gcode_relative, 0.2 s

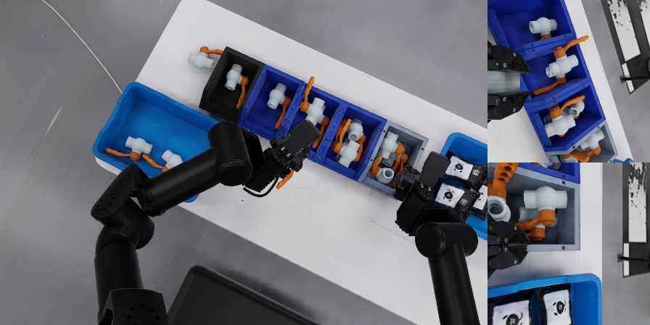R 621 -171 70, 57 1 -82, 2 -100 0, 3. L 535 128 145, 56 -17 -81, -37 -93 -6, 29. Camera 210 125 1410, 17 8 -98, 45 -89 0

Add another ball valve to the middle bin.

T1 G91 G1 X0.0 Y0.0 Z0.0 A0.0 B0.0 C0.0 S0.0
T2 G91 G1 X11.8 Y0.1 Z-4.2 A-0.5 B-1.3 C2.8 S0.0
